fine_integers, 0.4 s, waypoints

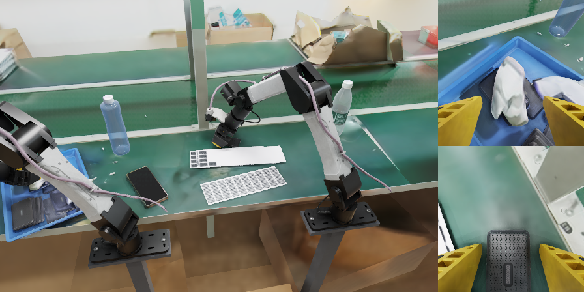R 428 -15 13, 23 44 -87, 89 -45 0, 72. L 280 615 78, 67 -39 -63, -45 -89 7, 77. Camera -497 141 754, 76 -12 -64, -16 -99 0
42782,-1483,1308,-23869,-14616,-6390,7237,28045,61477,7839,25646,-5678,11863,7662

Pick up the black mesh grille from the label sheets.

42493,-1595,614,-23917,-14649,-6221,6472,28091,61662,10454,25989,-6044,11989,7724
